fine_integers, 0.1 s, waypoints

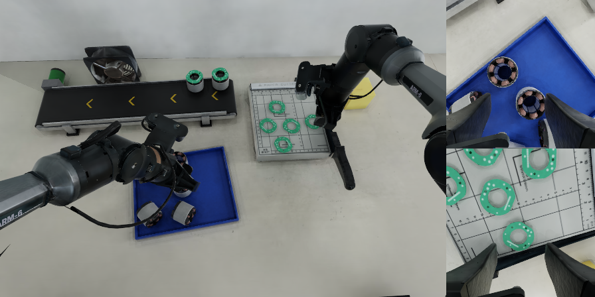R 461 -239 45, 5 5 -100, 96 -28 4, 52. L 321 108 45, 29 -19 -94, -53 -85 1, 60. Camera 89 9 589, 46 -2 -89, -4 -100 0
46107,-23869,4451,-25030,-18887,-1119,5224,32098,10753,4514,28756,-8178,5106,5962

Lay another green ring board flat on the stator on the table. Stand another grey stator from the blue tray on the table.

46098,-23875,4436,-25054,-18946,-1203,5406,29977,10724,4310,28737,-8459,4925,6054
